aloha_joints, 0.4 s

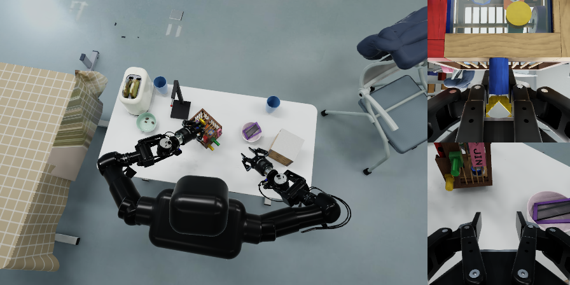R joints 56 -60 -14 107 70 14 4, 355 -179 146, 58 60 -55, 72 -70 0, 48. L joints -48 33 -21 -100 -76 16 -23, 455 62 188, 69 -53 -49, 61 79 -1, 23. Camera 10 -71 1444, 28 5 -96, 14 -99 -1
[-0.836, 0.582, -0.368, -1.743, -1.326, 0.278, -0.393, 0.26, 0.969, -1.054, -0.236, 1.866, 1.220, 0.238, 0.068, 0.54]

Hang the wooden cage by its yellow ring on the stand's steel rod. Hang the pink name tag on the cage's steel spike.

[-0.759, 0.726, -0.430, -1.842, -1.382, 0.226, -0.507, 0.11, 0.969, -1.054, -0.236, 1.866, 1.220, 0.238, 0.068, 0.55]
